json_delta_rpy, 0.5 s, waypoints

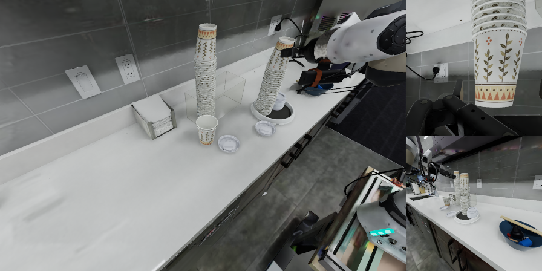R 558 -80 328, 74 -50 -45, 56 83 0, 87. Camera 271 601 579, 52 -43 -74, -63 -77 0

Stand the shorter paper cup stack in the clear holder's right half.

{"arm": {"position": {"x": 77.2, "y": -44.8, "z": -17.2}, "rotation": {"roll": 1.6, "pitch": -5.6, "yaw": -0.3}, "grip": 1.00}}
